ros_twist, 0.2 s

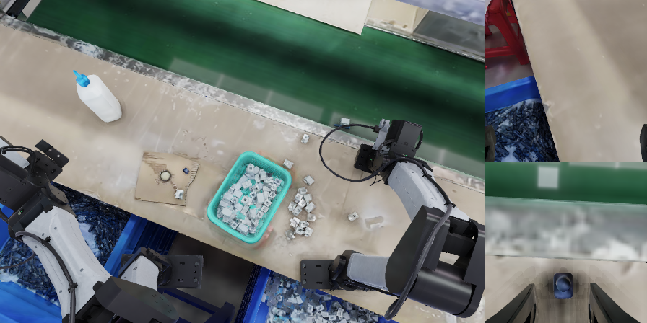R 309 -329 21, 39 -12 -91, -29 -96 1, 36. L 227 505 183, 51 63 -58, 77 -63 0, 97. Camera 48 20 814, 30 1 -96, 2 -100 0

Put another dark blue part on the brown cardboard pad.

right_twist: {linear: {x: 0.011, y: -0.005, z: -0.021}, angular: {x: 0.00, y: 0.00, z: 0.00}}
right_gripper: {position: 0.036}
left_twist: {linear: {x: 0.000, y: 0.000, z: 0.000}, angular: {x: 0.00, y: 0.00, z: 0.00}}
left_gripper: {position: 0.098}
